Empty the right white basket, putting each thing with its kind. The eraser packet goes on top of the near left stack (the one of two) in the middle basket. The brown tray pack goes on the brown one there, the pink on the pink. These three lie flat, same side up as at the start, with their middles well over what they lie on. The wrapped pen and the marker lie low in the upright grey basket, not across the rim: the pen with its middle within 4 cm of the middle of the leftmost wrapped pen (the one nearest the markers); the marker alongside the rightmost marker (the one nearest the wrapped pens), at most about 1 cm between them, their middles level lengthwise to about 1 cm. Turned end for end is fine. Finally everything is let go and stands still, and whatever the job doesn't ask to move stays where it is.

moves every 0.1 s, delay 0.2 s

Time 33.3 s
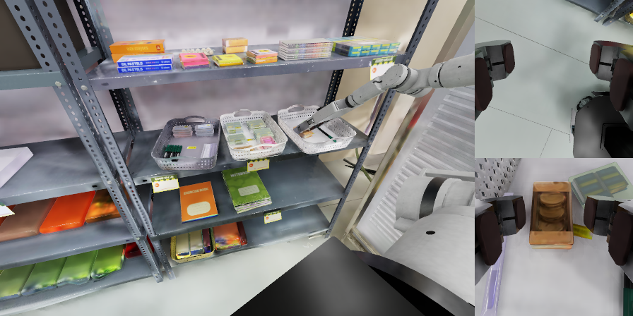C537 R579628471469574559590503543071e648518336 L344652268486596525583497555102e339613199 E467538

R500502500499500500488
R500501500499500500509
hold
R500499500
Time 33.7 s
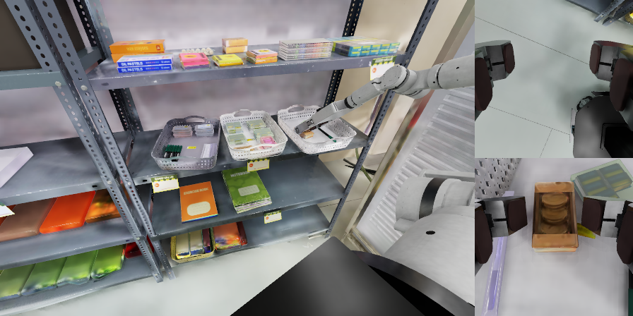C537 R578629470469575559590503544056e648518337 L344652268486596525583497555102e339613199 E467538

R500498500500500500505
R500496500500500500505
R500493500
R500489500
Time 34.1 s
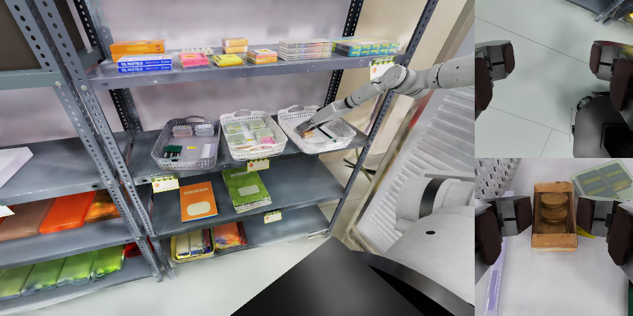C537 R578628470469575559590504544056e648518336 L344652268486596525583497555102e339613199 E467538

R500486500
R500485500
R501486498
R501486496
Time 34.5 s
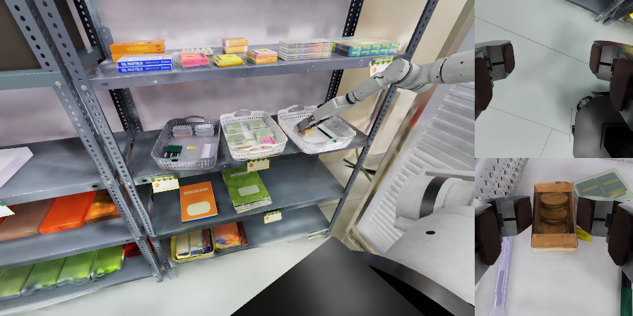C537 R578623470468575559590503544056e648516335 L344652268486596525583497555102e339613199 E467538

R501486495
R502486495
R501486494
R501487494
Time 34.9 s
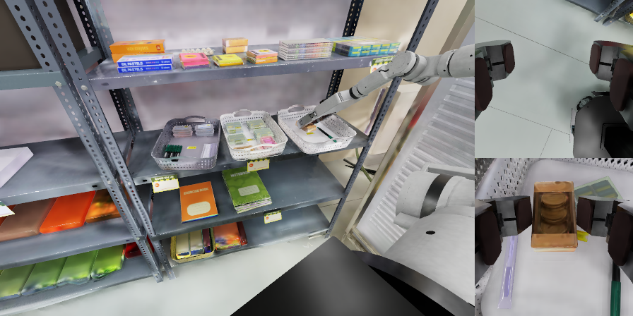C537 R579617468469575559590503544056e649514332 L344652268486596525583497555102e339613199 E467538

R502488493
R502487492
R502487493
R502488493
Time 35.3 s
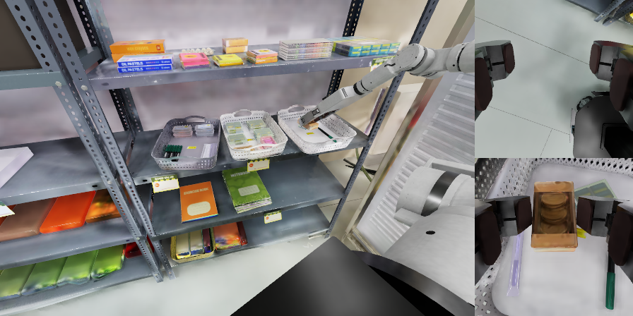C537 R580613465469575559590503544056e651513328 L344652268487596525583497555102e339613199 E467538

R502488492
R501488492
R500492496
R500497500
